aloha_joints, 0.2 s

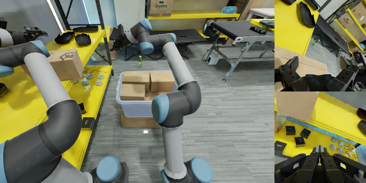R joints -164 -57 37 -101 -40 -77, 646 278 882, 10 83 -55, 93 12 36, 1. L joints -139 -80 61 -121 -141 -17, 513 622 996, 88 -27 -40, 10 -71 70, 85. Camera -120 77 1240, 69 3 -72, 2 -100 -2
[-2.422, -1.388, 1.059, -2.117, -2.465, -0.294, 1.00, -2.856, -0.996, 0.640, -1.767, -0.692, -1.339, 0.01]

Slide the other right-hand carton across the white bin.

[-2.648, -1.558, 1.209, -2.127, -2.280, -0.364, 1.00, -2.959, -1.008, 0.630, -1.637, -0.865, -1.458, 0.00]
